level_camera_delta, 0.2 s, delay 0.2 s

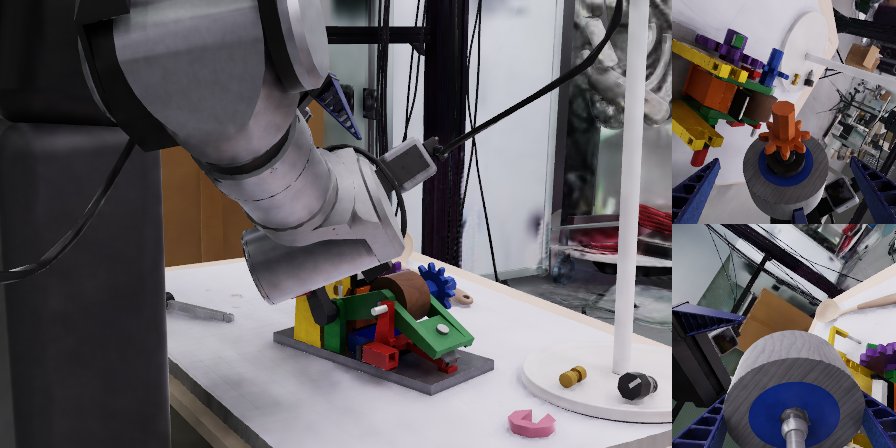R 10 194 1052, 11 1 99, 55 83 -7, 90. L -11 170 1125, 69 62 -39, 64 -76 -7, 102. Camera 385, 0 21 98, 100 0 0

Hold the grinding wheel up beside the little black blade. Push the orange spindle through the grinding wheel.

R500500500500500500459 L486487502495507500502
